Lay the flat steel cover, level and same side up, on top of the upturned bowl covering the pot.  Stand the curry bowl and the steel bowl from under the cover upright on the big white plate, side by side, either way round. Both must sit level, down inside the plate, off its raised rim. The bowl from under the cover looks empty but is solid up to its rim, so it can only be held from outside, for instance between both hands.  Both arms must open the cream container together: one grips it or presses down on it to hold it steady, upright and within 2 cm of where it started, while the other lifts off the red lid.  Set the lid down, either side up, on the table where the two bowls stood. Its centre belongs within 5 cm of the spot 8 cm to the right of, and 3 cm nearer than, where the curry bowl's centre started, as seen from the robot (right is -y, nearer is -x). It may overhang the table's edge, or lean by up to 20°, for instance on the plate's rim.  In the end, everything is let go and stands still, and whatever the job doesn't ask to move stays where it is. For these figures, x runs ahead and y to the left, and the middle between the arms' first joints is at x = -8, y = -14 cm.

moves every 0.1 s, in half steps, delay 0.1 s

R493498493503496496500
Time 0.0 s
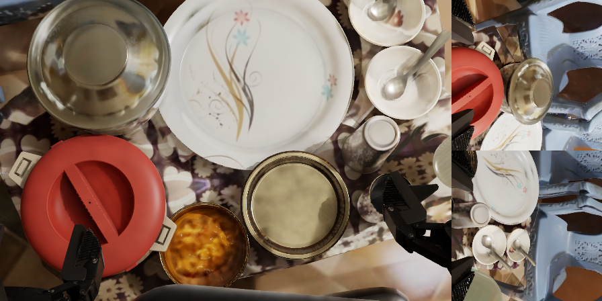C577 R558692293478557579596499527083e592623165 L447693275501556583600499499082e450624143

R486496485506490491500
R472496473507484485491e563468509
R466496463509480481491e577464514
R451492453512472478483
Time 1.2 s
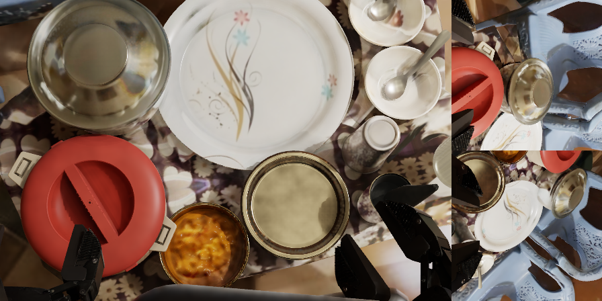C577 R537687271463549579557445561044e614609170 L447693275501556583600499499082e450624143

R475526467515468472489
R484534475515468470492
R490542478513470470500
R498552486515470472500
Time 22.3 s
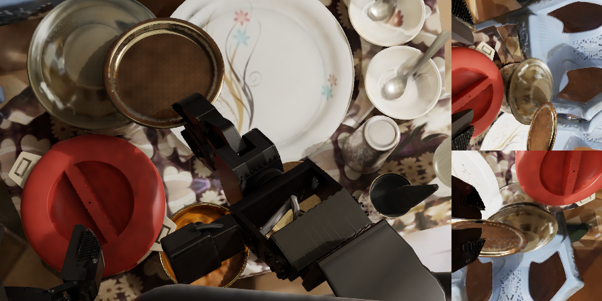C577 R484693306443557559476420555011e597645249 L447693275501556583600499499082e450624143

R437498546510470500491
R448502542510474500491
R459508537508478499491
R470520529504486499491
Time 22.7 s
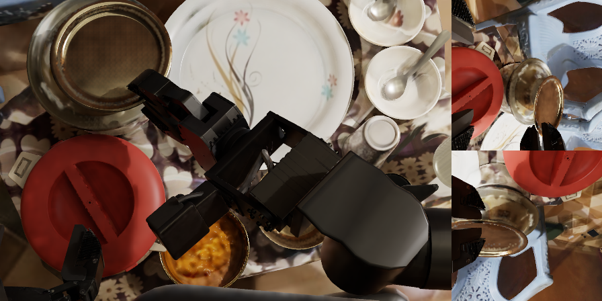C577 R472693313432554549466417544011e594642256 L447693275501556583600499499082e450624143

R479524527504492501491
R489528518
R496528513
R499516508500502498515
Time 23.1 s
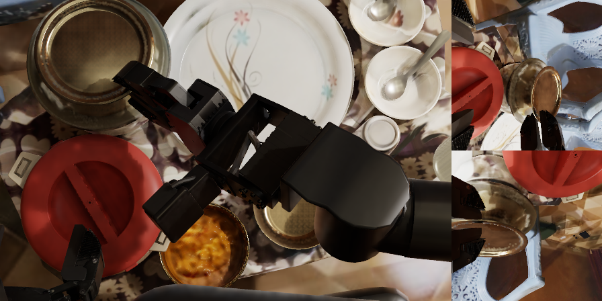C577 R468697316430553548465416542011e592642259 L447693275501556583600499499082e450624143

R501508504500502498515
R502504502500500500513
R502506500498500500506
R504506501
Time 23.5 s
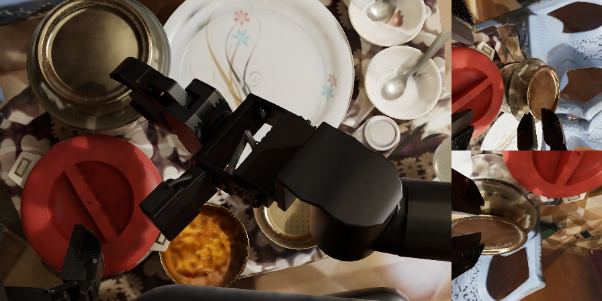C577 R468698316430552548466416541024e591642259 L447693275501556583600499499082e450624143

R506504503
R504504503
R504504503
R517492495
R531480485
R536470478
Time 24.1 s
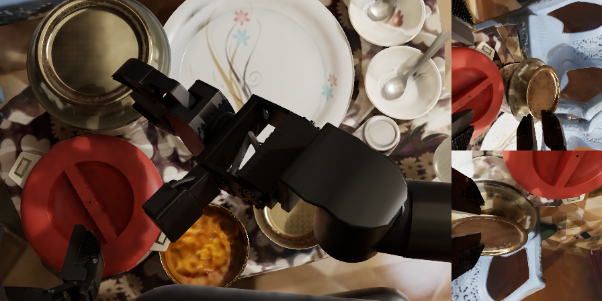C577 R471697315430553548465416542024e593641259 L447693275501556583600499499082e450624143

R532468477
R521482487
R507494495
hold
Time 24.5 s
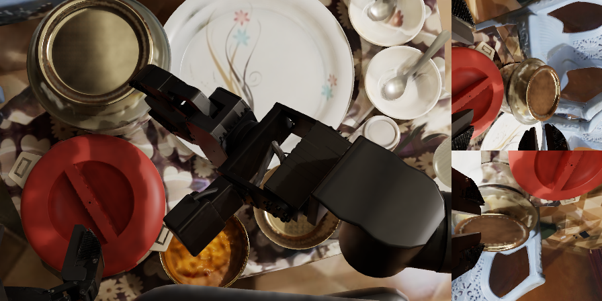C577 R474692312430553548466416542024e598640257 L447693275501556583600499499082e450624143

R504502501
R504504501
R504504503
R504502503
R504502503
R504502503
R504504503
R504504503
R504502501
R504502501
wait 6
R514502492496506499500 L509500504500506502500
R527504483492512501500 L517502505499512506500
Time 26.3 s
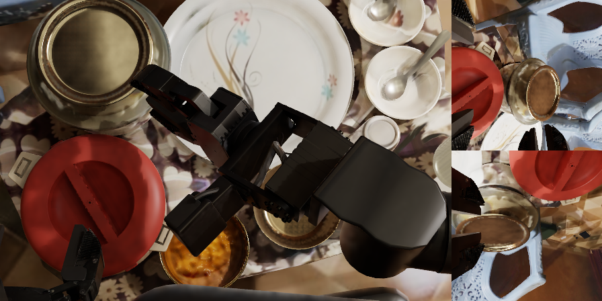C577 R476693312431553548466416543024e599640256 L447693275501556583600499499082e448624143

R547506466485520503496 L532502512498522510490e430506516
R562508458481526505500 L544502516496530511490e416510526
R579510445475532506493 L557502520495538515482
R588510438470536507494 L563500523497542518485
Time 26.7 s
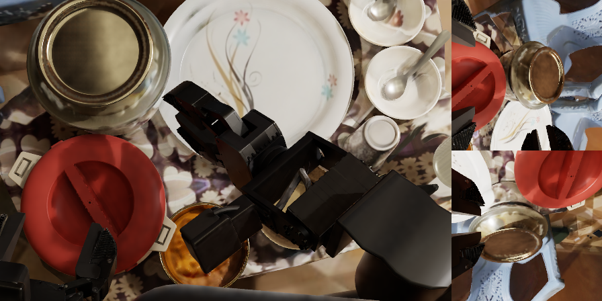C577 R489695305439559554477423559021e605641247 L455695277512560579597508479073e435626148

R591510435470538507492 L565500526497544518481
R590508437470538507494 L565500526497544518486
R590508437470538507493 L565500526499544518482
R594508439470540507495 L566500526499544518487
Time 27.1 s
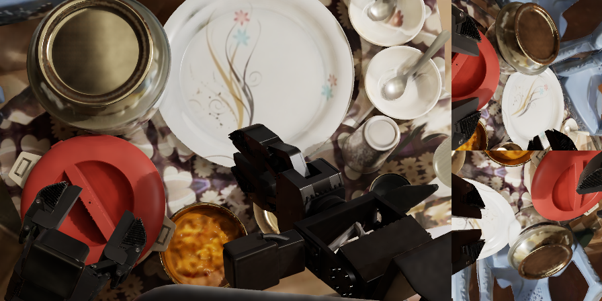C577 R508697292452568555499437577013e612640232 L468696281528565571585518450053e422631161

R592512439470540507495 L565500526497544520482
R592516441471540505500 L565500526497544520487
R586528448473540505493 L566496528499546518481
R581538453473540505495 L564500528499546518486
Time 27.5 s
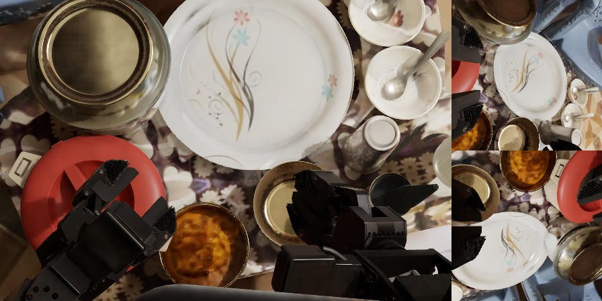C577 R526701280464578551525455586003e617637215 L481697284540572557562525426034e413637180

R575554456471540505500 L558506527497544520481
R570562462473540505500 L557508524497542520487
R562570470475536504500 L553512524498544520484
R555570477478532500500 L549518521498544520489
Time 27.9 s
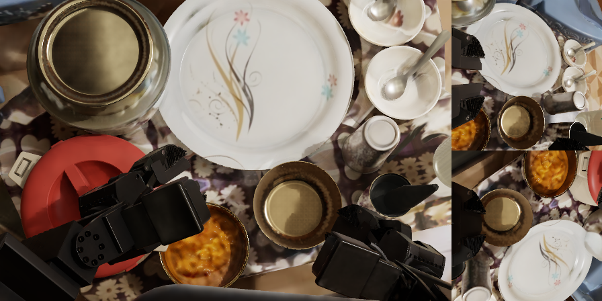C577 R537711272471585544546472584000e615634200 L491699287545578543537528411016e409640200

R537554486486524500500 L545524520498544520486
R524542488490518500500 L544528518497544520491
R513524494494508501500 L536536514497544520500
R508510499 L532540514499544518500
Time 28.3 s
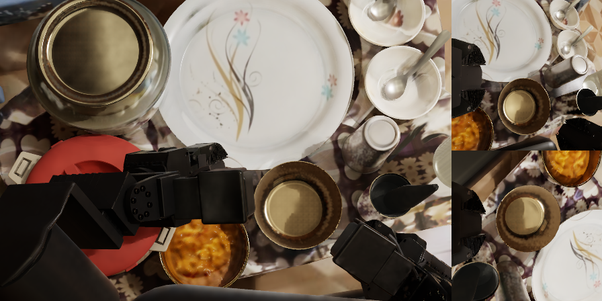C577 R543721269477589539559480579000e610635192 L500705289545586526503528404000e411639220

L525548510498542520500
L521552508497542520500
L517548505497538516500
L511544506498532514500
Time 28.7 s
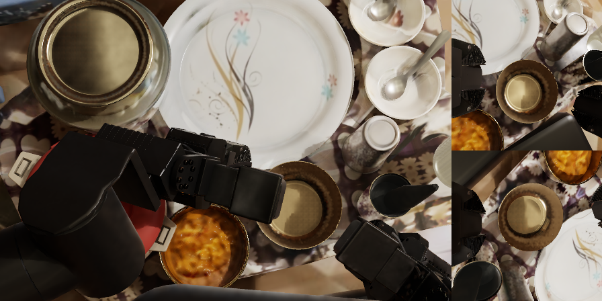C577 R544721269477589539559481578000e610635192 L505715290539591511471524407000e416638233

L507534505498522512500
L507524505499516508500
L504510503499508504500
hold
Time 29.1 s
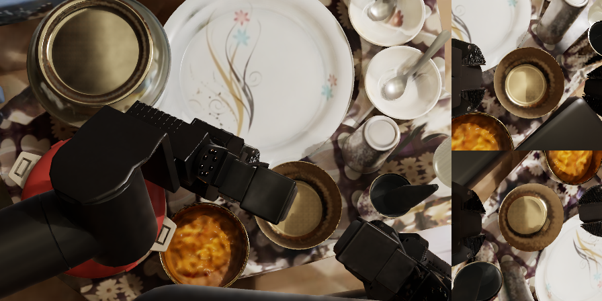C577 R544721269477589539559481578000e610635192 L507721291534594504457520412000e420637239

hold
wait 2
R500508500 L506522499
R502518498 L511542496
R504528499 L512548488
